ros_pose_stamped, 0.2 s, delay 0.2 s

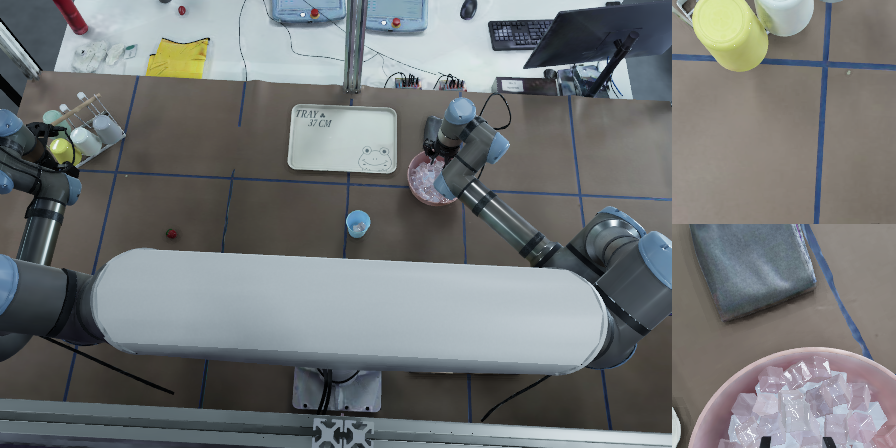R 631 -297 123, 1 0 -100, -44 -90 -1, 38. L 457 840 230, -4 1 -100, 6 -100 -1, 88. Camera -173 14 1633, 36 1 -93, 4 -100 1
right_pose: {position: {x: 0.6310, y: -0.2971, z: 0.1229}, orientation: {x: -0.974, y: 0.228, z: -0.002, w: 0.003}}
right_gripper: {position: 0.0380}
left_pose: {position: {x: 0.4568, y: 0.8403, z: 0.2295}, orientation: {x: -0.999, y: -0.028, z: 0.019, w: 0.006}}
left_gripper: {position: 0.0878}

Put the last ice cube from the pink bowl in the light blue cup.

right_pose: {position: {x: 0.6319, y: -0.3023, z: 0.1208}, orientation: {x: -0.973, y: 0.229, z: -0.001, w: 0.002}}
right_gripper: {position: 0.0381}
